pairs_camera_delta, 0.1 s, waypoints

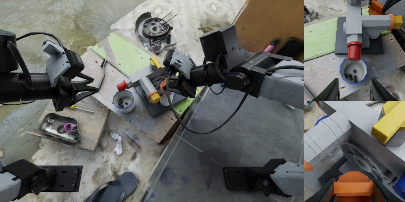R 53 -60 467, -73 8 68, 26 -89 37, 39. L -165 -43 382, 67 -11 73, 51 79 -34, 34. Camera 692, 0 -39 -92

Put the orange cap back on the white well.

R: position x=+0 y=+5 z=+3 rotation rx=-0.1 ry=-1.9 rz=+0.0 grip=-39 | L: position x=+0 y=+0 z=+0 rotation rx=-0.4 ry=+0.0 rz=+0.1
